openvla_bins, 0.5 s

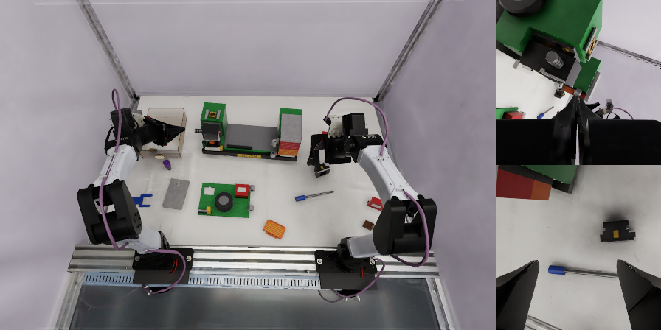R 259 -18 952, -32 0 95, 94 -9 32, 89. L -237 -129 935, 55 -41 73, 17 -79 -58, 0. Camera 956, -1 -50 -87

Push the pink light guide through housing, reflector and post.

128 128 128 128 128 128 255 125 118 142 108 155 148 0
